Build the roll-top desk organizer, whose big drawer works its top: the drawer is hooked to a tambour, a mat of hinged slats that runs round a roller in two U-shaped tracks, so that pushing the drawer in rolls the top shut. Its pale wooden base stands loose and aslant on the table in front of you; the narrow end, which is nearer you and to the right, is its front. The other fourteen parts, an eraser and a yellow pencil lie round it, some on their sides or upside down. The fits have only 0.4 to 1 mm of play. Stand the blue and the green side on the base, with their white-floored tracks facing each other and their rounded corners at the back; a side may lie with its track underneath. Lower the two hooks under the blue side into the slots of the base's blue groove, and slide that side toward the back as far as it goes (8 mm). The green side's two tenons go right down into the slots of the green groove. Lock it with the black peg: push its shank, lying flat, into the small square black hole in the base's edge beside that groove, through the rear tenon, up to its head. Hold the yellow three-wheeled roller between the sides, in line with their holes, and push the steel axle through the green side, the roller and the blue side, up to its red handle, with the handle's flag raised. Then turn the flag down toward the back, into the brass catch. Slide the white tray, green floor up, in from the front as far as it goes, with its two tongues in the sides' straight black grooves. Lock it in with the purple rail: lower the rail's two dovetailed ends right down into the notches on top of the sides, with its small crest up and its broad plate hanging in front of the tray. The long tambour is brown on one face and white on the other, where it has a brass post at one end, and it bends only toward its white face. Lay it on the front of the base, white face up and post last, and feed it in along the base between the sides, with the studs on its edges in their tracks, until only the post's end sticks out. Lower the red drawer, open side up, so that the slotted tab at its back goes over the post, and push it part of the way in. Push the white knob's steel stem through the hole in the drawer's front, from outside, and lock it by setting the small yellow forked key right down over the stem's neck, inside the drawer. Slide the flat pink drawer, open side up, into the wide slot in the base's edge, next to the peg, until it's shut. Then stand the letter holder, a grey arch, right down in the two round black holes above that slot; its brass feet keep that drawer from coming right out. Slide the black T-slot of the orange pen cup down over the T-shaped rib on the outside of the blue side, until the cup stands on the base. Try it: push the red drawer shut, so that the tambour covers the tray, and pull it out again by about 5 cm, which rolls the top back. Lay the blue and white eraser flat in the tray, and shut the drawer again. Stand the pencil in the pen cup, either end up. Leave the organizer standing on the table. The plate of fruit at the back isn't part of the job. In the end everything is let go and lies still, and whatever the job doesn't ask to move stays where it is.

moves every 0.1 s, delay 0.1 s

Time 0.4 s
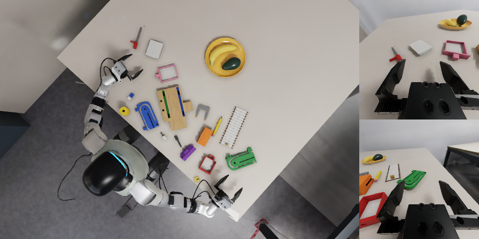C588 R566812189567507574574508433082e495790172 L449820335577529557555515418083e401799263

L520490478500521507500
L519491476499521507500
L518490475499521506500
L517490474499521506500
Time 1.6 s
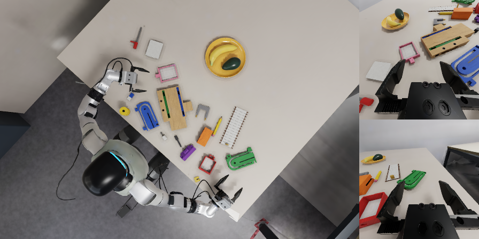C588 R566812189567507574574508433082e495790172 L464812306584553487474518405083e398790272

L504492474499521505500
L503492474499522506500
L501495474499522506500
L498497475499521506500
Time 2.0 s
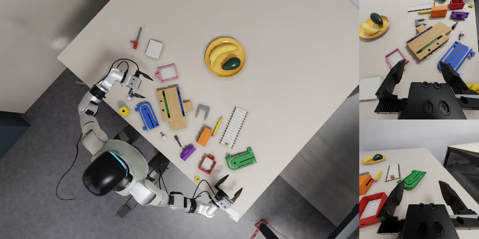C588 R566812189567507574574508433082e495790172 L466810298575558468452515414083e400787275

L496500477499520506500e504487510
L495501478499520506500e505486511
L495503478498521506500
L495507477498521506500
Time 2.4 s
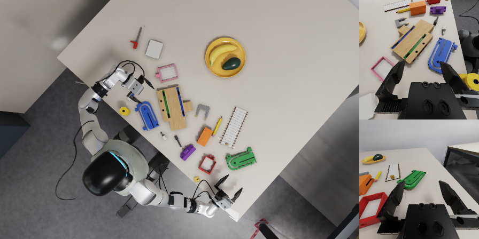C588 R566812189567507574574508433082e495790172 L464811288557564448427509432083e402783279

L492510480499520506500
L490513483500519506500
L492510489499513504500
L493508491498511503500
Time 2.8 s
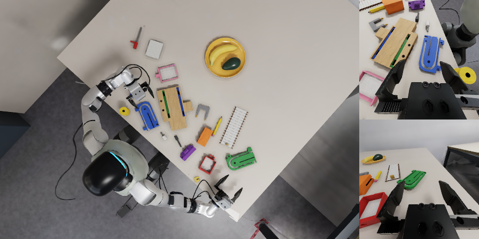C588 R566812189567507574574508433082e495790172 L462814282540568438414504449083e406782280

L495507493498509502500
L496507495499509502500
L497505496499506501500
L498505497499503500500
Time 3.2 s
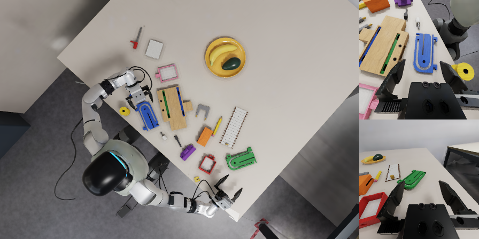C588 R566812189567507574574508433082e495790172 L459818278528569433408500460083e408780282

L500504498
L502504499e500494503
L501505498e500493503
L501502500
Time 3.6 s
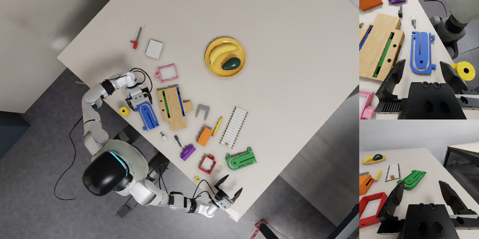C588 R566812189567507574574508433082e495790172 L458821277525569432407498464083e408779282

L503499500
L504497503
L505496504
L505496504
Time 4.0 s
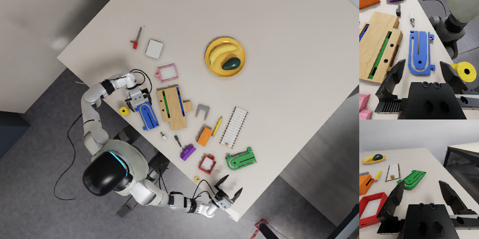C588 R566812189567507574574508433082e495790172 L457822276525569431407498464083e408778283

L505496503
L504497502
L503497502
L502498502
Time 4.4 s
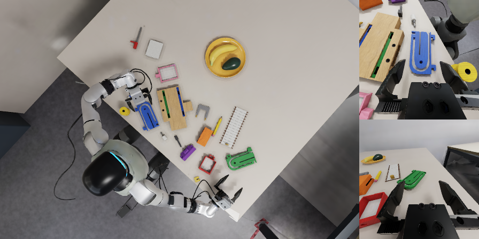C588 R566812189567507574574508433082e495790172 L458821276526568432407499463083e408778283

hold
hold
hold
hold
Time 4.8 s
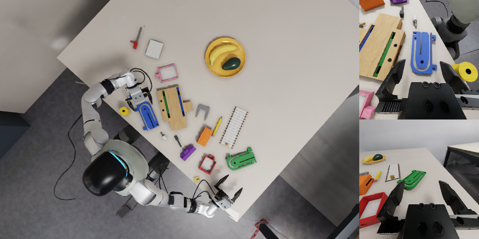C588 R566812189567507574574508433082e495790172 L458821277527568432407499462083e408778283

R498499502499498501491 L502506495
R496499504499496502491 L505513491500499501500
R492496511498493504485 L505520488
R491494514498491505489 L502524487
R484491522496487507485 L500520490
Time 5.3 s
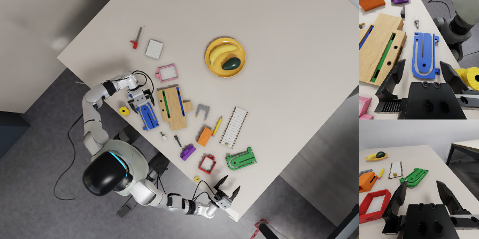C588 R563813191560513579578509438065e492791169 L461825274529567432408500461083e409780282

R481488527495485508490 L498516494
R476486531495483509485 L497512496e502498501
R475484534495483510489 L497509497e502496502
R482488524497488507494 L496506497
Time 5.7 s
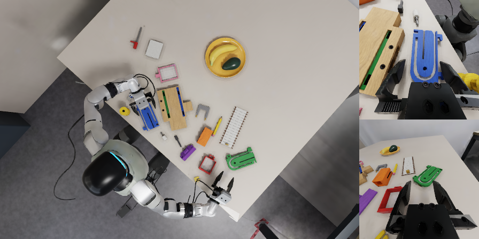C588 R555810201542525587587515453046e488791164 L461828272528568433408500461083e410781282

R481488524497489506500 L497504498499500501460
R479488525497488507500 L497502499500500501460
R480488523497489506500 L498502499500500501460
R479487525497489507500 L498495499500500501460
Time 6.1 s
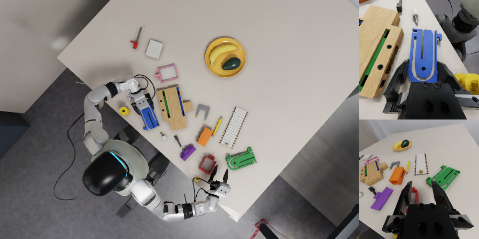C588 R549807209528532590591520464046e488788161 L461829272528568432408499461065e410780282

R477487526496489508500 L498487499500500501460
R478487525496489507500 L499484499499500500460
R477487526497489507500 L503478498501501497490
R476485528497488507500 L506474499503502494490e494481505
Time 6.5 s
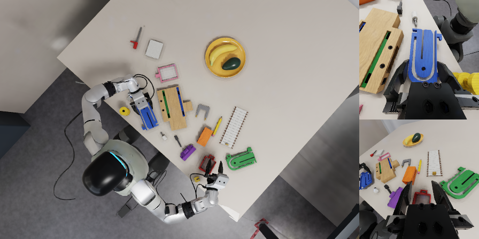C588 R542805218513539591593527476046e490785161 L460825272527569433408498461065e408777283

R477485527497489507500 L506472500505503493490e494480505
R476486527496489507500 L509472498505504492490
R475486528496488508500 L510471497506505490490
R477486526496489507500 L512470500507505490490
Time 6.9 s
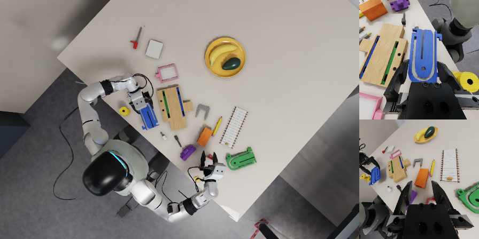C588 R533801228496544590593534488046e495783163 L462816273531571436407508464065e407772284

R476488526496489508500 L515472502508505488490
R474488527496488508500 L517475502509505488490
R476488525496489507500 L516478503509505488490
R476490524495489508500 L517481504510505488490
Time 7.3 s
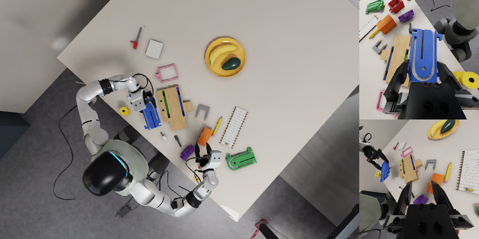C588 R525797238478547585591542500046e501780169 L467807273536572440407523471065e407768285

R475490526495488509500 L518483505511505487490
R477490524496489508500 L517485504510505488490
R477492523495489509500 L518486504511505488490
R475492525495488509500 L520486504511506487490
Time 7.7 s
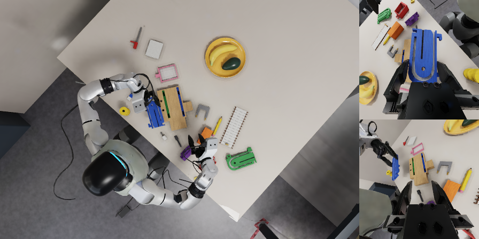C588 R516794247462550578586550511046e507778178 L473802274542573446410537479065e408767286

R478492523496489508500 L517488504510505489490
R477494523495489509500 L517489505510505488490
R475493525495488510500 L518489506511505487490
R480494522496490508500 L516490505510504488490
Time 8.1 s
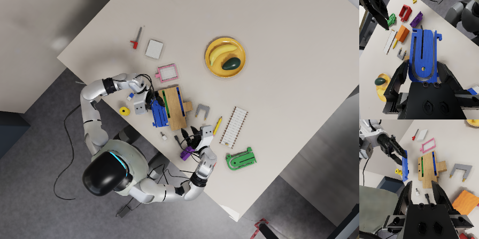C588 R507792256446549568578559520046e510775189 L478798274548572450414550490065e411767286

R481497520495490507500 L513493505509503489490
R482497520496489507500e501485528 L511495504509503490490
R481496521497489507500e500484529 L510496504508504490490
R485498517498492505500 L507497503506503493490
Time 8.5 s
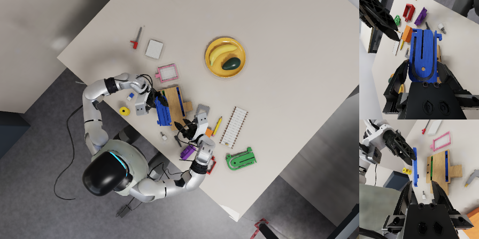C588 R500792263433548556570567526046e511772199 L482796275555571455421561499065e413768286

R485498514500494504500 L506497503504502494490
R487497513501496503500 L504498502504501496490
R490495512501497502500 L504498502503501496490
R492494511 L503499501502501497490
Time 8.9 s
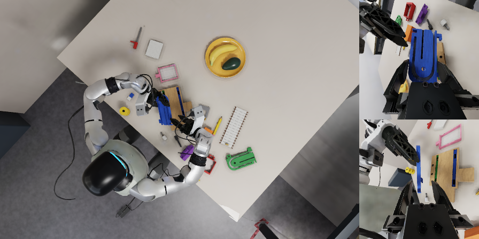C588 R495794267427546550564572528046e510770205 L484796276557570457424565504065e414768286

R496493508 L502499501501501497490
R497494508 L502499501
R496495508 L502499502502500498490
R494496509 L503499501502500497490
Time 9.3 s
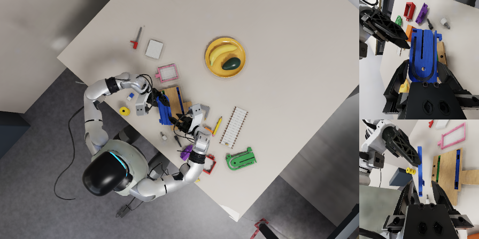C588 R493795268426546548563572528046e509771207 L484797276558569457425566505065e414769286

R495495509503500500500 L503499501502500497490
R496493507503499500500
R497492505503499500500
R499492505
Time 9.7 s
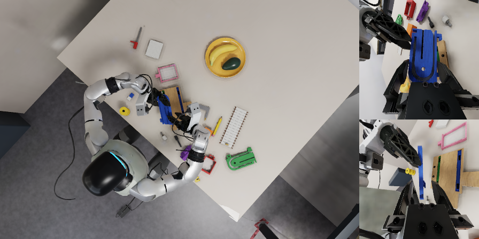C588 R492795269426546548563572528046e509771208 L485797276560569458426567506065e414769286

R499492505503500500500
R499492504
R499492504
R499493504
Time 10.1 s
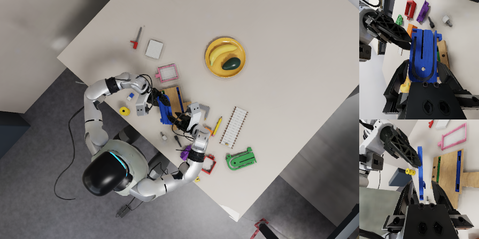C588 R492795270426546549563572528046e509771208 L485796276560568458427568506065e414769286

R499495503
R499496501
hold
hold
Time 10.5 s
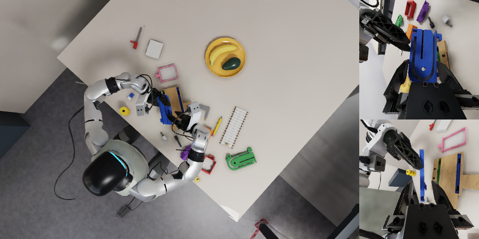C588 R491793271426545550563571530046e509771208 L485796276560568458427568506065e414769286

hold
hold
R495504505502501500488
R491507509503501500488
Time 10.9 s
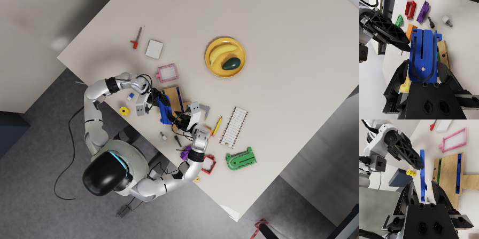C588 R491794271426545550564571530041e508772208 L485796276560568458427568506065e414769286

R491506508503501500493
R492506507502501500488
R492506506501500500489
R491506506500500500493
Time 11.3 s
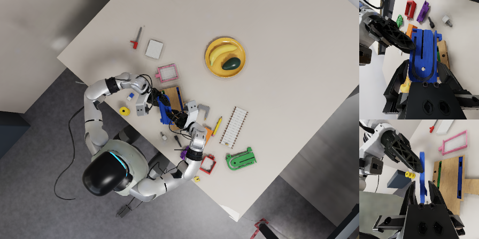C588 R488795274427544552564570531024e507774209 L485796276560568458427568506065e414769286

R493505505
R495505503
R494505502
R494505503
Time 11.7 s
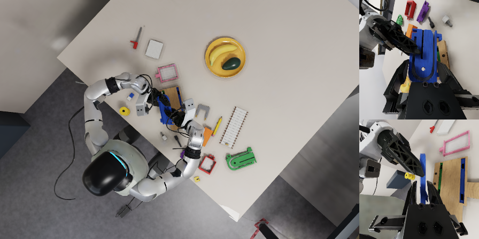C588 R486797275427545552565570531023e506775211 L485796276560568458427568506065e414769286

R494504502
R496504501
R497504501
R497503501500499501478
